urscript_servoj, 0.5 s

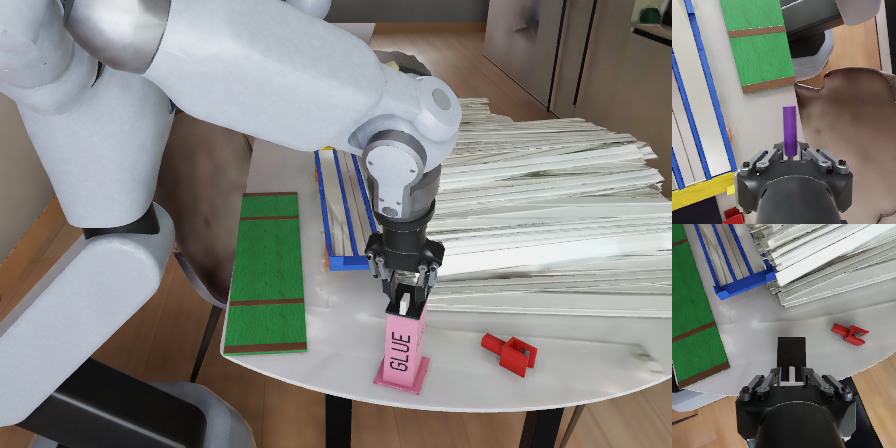R joints -101 -29 51 102 61 -27 -49, 440 -299 140, 13 32 -94, 92 -38 0, 31. L joints 75 23 -26 -113 -21 11 78, 255 410 130, -29 2 -96, -94 18 29, 21. Camera 300 -928 604, 7 87 -48, 100 -7 1
servoj([-1.7542, -0.5092, 0.8864, 1.7773, 1.0561, -0.4711, -0.8626]) # right
rq_move(167) # right
servoj([1.3095, 0.3975, -0.4466, -1.9778, -0.3587, 0.1850, 1.3638]) # left
rq_move(195) # left

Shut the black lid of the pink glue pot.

servoj([-1.7306, -0.5459, 0.8363, 1.7770, 1.0964, -0.4376, -0.8399]) # right
rq_move(168) # right
servoj([1.5941, 0.4363, -0.4331, -1.7905, -0.3314, 0.0976, 1.1936]) # left
rq_move(242) # left
